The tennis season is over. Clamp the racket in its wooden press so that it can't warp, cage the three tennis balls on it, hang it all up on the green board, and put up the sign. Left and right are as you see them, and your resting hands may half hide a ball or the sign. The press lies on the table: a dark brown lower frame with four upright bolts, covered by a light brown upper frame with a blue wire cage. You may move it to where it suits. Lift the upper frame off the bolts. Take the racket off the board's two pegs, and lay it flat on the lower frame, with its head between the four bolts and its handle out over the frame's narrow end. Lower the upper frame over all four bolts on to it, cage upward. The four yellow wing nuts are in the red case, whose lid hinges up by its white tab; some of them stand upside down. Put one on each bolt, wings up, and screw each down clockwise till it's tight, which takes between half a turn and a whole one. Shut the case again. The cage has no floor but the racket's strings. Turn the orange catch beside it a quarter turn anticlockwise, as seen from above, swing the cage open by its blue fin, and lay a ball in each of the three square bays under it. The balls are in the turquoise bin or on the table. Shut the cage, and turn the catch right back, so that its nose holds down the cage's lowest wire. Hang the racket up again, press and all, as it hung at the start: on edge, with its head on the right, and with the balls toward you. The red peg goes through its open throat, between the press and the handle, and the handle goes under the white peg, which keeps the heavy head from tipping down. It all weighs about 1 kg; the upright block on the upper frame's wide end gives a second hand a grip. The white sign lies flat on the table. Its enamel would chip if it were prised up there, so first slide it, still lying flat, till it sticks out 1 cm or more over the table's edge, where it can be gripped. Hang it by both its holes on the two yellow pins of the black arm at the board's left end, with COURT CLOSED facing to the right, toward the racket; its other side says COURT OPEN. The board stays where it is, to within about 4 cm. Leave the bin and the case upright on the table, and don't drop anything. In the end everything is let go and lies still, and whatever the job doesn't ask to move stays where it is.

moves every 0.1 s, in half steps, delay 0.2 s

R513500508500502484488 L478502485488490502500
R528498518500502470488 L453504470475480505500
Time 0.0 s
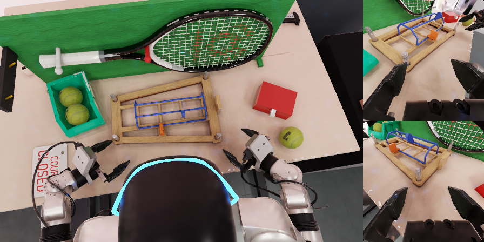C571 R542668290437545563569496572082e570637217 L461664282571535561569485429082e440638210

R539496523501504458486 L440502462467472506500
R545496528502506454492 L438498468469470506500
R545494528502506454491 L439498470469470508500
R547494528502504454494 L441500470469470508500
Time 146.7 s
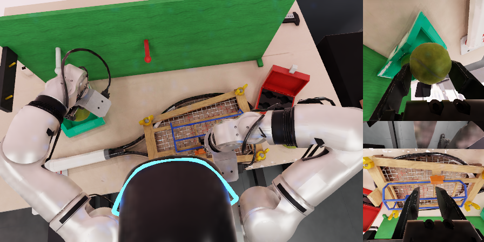C571 R527654282498600505402500481028e566584273 L429656309467594495470484406059e440596269

R529500498502498498500
R525500497e525514479
R521500497
R518500498502498500500
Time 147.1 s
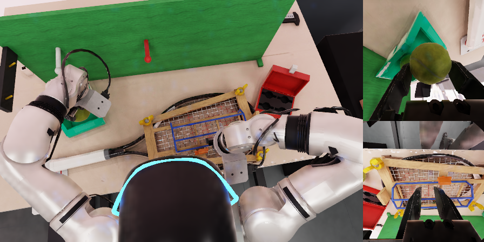C571 R532654282498600508402500482024e571586268 L429656309467594494471484406059e440596269

R516498500
R516498500
R510500497
R506502499 Le506492503
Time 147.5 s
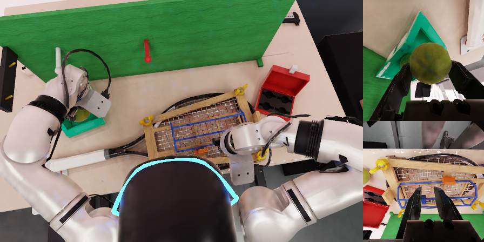C571 R534653282497600509402499481024e574588265 L429656309467594494470484406059e440596269

R504502499 Le506492503
hold
L499502496
hold
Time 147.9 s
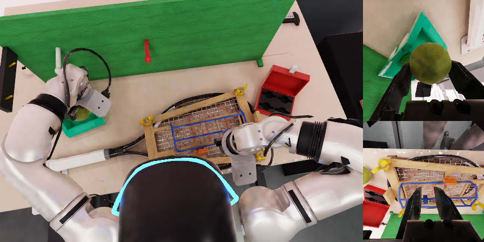C571 R535653282498600509402500481024e575588264 L429656309467594495470484406059e441595269

hold
hold
hold
hold
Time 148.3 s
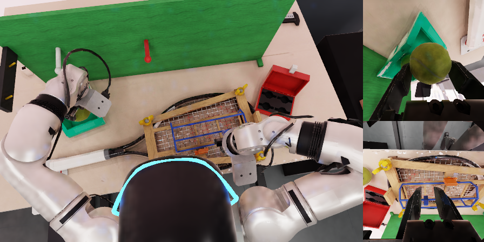C571 R535653282498600509402500481024e575588264 L429656309467594494470484406059e441595269

hold
hold
R498500514506500501500
R498500528510498501500
R497500538512498500500
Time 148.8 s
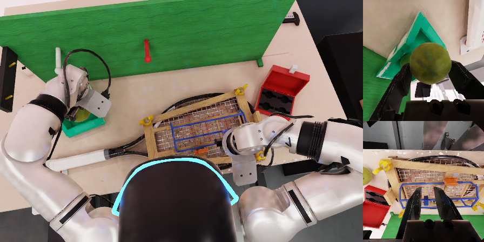C571 R535653282498600509402500481024e574588265 L429656309467594494470484406059e441595269

R497500540512498501500
R496500530510498501495
R497500522508498501495
R497500512504498500495
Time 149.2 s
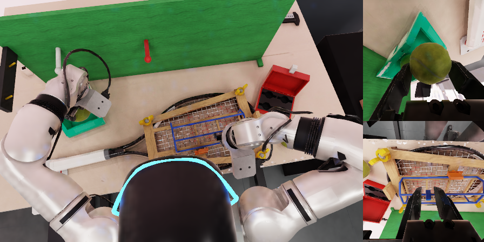C571 R535654288498599515402501481022e574588266 L429656309467594494470484406059e441595269

R497498508502498502495
R496498503502500502495
R496498501502498500495
R498498502502498500495
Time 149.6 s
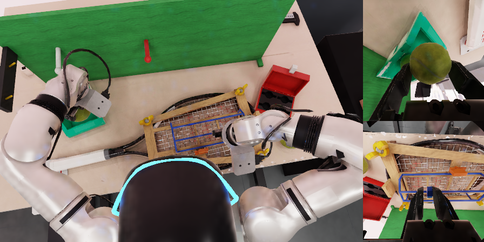C571 R535654289498599516402501480015e573588266 L429656309467594494470484406059e441595269

R498498502502498500495
R500500502502500500495
R502500502500500498495
R502500500500500498495
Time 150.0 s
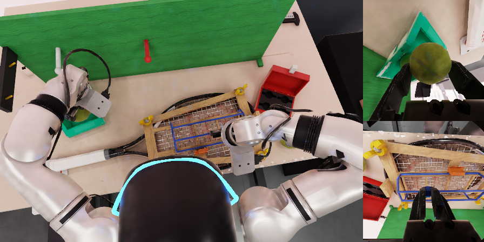C571 R534654289497599517402500479010e573588266 L429656309467594494470484406059e441595269

R502500500500500498495
R498482516500502500508
R494466530
R490456545
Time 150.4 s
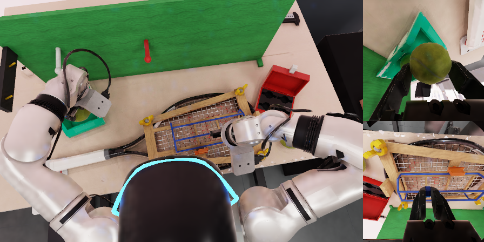C571 R535652291498599517402501479010e572587267 L429656309467594494470484406059e441595269

R488458549
R487464557
R484468561
R484476564
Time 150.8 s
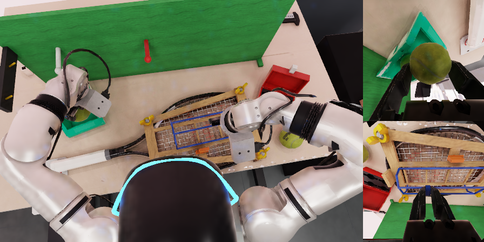C571 R533647298499599516402502478010e569585270 L429656309467594494470484406059e441595269

R484484564e469506534
R486492567e469514536
R484498566
R486506565
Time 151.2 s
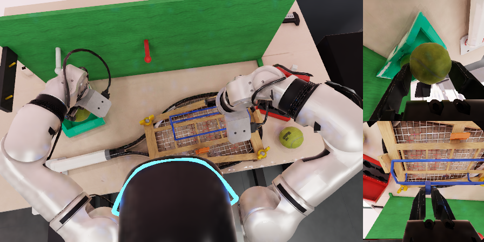C571 R531645308499599516402502479010e563585275 L429656309467594494470484406059e441595269

R486512565
R486520561
R489524557
R488532551
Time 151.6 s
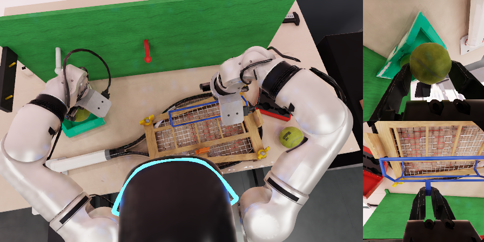C571 R528649320500599516402503479011e555589283 L429656309467594494470484406059e441595269

R490536547
R491540543
R491544537
R495526524
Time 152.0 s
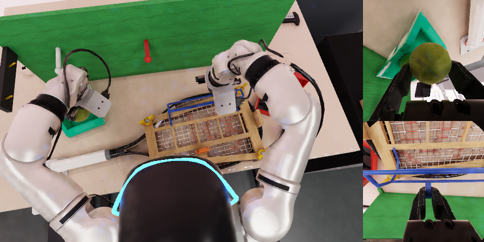C571 R527657327499599516402503479010e549595287 L429656309467594494470484406059e441595269

R494506513
R497492508503500504516
R497492506501500504516
R495492505501500504510
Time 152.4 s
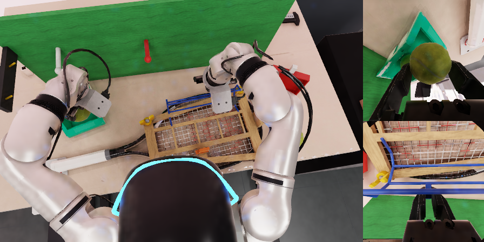C571 R527660329499599516402503479020e546598289 L429656309467594494470484406059e441595269

R497492506
R496492503
R498494502
R500496502
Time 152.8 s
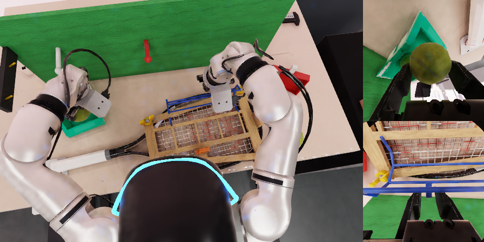C571 R526660329498599516402501479025e546598289 L429656309467594494470484406059e441595269

R501466494
R501434488
R508442485497514508500
R510472485490526513500
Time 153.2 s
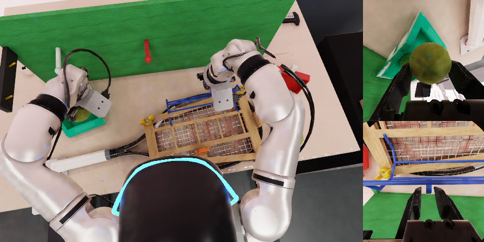C571 R527653330498598519402502479025e547596288 L429656309467594494470484406059e441595269

R513492494490538519506
R512492500491540521506
R518492502491544521505
R518494500491542521500
